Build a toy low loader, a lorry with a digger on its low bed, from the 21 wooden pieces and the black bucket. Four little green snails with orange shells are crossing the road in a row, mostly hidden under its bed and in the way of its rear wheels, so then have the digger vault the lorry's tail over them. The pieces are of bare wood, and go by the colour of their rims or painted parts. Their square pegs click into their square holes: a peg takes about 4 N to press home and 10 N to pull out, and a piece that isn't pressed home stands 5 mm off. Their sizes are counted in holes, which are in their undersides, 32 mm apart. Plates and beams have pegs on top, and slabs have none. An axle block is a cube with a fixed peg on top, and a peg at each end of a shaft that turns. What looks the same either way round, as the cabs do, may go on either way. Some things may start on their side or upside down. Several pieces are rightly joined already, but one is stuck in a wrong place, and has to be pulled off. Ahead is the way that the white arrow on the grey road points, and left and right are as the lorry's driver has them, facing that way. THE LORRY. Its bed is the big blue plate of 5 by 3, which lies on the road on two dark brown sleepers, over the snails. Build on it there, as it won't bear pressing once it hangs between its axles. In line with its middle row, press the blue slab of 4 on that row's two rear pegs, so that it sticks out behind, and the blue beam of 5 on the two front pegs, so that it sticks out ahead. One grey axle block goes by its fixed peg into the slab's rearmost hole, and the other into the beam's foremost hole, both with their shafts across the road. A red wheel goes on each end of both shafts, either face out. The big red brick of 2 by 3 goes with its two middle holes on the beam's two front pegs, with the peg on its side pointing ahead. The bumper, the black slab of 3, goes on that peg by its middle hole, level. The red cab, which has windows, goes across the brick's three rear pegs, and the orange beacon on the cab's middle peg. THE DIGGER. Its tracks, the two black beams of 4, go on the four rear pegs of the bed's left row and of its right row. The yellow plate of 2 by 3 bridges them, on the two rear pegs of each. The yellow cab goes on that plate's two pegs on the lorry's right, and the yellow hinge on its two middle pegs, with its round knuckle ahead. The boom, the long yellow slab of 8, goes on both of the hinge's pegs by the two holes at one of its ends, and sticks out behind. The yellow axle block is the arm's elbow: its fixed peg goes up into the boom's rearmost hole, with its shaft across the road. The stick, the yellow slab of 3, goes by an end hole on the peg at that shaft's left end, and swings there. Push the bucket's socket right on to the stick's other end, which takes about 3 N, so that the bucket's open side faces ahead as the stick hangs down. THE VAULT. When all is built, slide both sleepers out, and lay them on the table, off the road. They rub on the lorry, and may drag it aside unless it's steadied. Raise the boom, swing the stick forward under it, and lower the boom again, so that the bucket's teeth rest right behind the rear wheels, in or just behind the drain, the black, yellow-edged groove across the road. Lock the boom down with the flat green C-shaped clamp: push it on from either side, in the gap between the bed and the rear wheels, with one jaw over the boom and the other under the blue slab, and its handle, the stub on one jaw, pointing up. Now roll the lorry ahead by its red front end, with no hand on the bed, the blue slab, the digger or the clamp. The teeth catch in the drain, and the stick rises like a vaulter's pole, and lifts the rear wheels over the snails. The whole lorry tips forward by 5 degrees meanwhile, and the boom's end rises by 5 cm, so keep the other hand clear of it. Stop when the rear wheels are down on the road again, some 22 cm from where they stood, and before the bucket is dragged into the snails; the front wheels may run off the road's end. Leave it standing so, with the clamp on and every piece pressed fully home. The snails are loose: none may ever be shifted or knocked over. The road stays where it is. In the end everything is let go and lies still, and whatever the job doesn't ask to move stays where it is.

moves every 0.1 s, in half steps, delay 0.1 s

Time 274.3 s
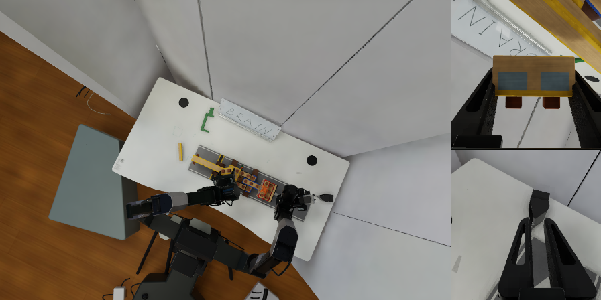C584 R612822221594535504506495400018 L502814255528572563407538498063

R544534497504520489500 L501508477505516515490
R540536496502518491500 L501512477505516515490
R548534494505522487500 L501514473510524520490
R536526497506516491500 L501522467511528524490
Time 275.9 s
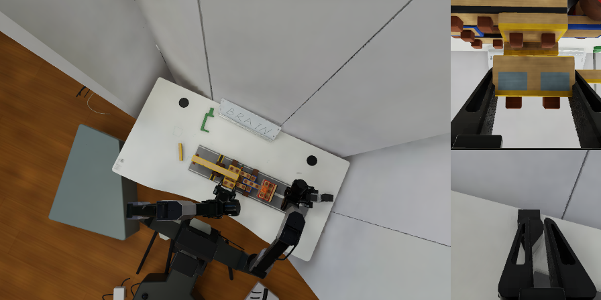C584 R624830220596526488488500401018 L503827241529571564409501541063

L500514510
L500510508
L499506504
L498504502
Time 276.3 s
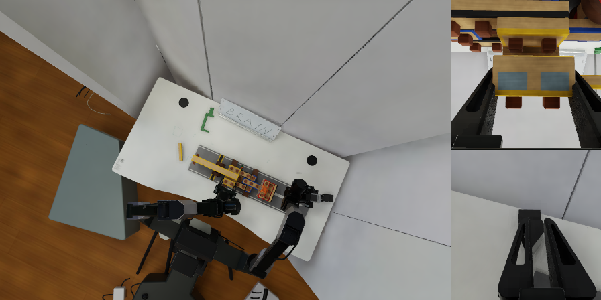C584 R624830220596526488488500401018 L503829242529571564409500540063

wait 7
L501502506502500500490
L504504511505500497490
L504504511505500497490
L502506508
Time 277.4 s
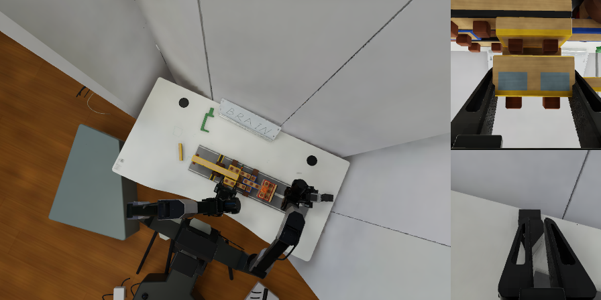C584 R624830220596526488488500401018 L504830244530569566409501541063

L501504506
L501502504
hold
hold
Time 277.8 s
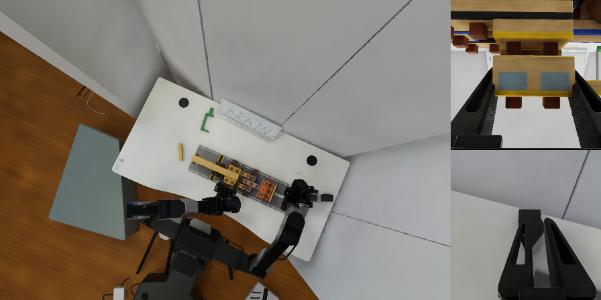C584 R624830220596526488488500401018 L504830244530569566409500541063

hold
L501492496502500498490
L500486492
L501494496
L502504500
L500506502
